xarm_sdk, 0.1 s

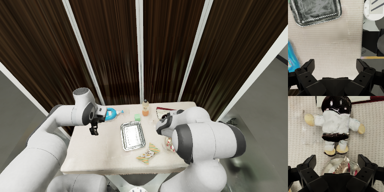R 445 -270 103, 28 3 -96, 9 -100 0, 85. L 330 247 300, -1 -1 -100, -100 -1 1, 85. Camera -116 -49 1058, 70 0 -72, 0 -100 0
right.set_servo_cartesian([445.0, -269.6, 103.5, -179.7, -16.4, 4.9])
right.set_gripper_position(848)
left.set_servo_cartesian([330.3, 246.6, 299.9, 179.2, -0.4, -89.2])
left.set_gripper_position(849)

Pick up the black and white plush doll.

right.set_servo_cartesian([454.7, -266.5, 64.0, -179.9, -17.8, 3.9])
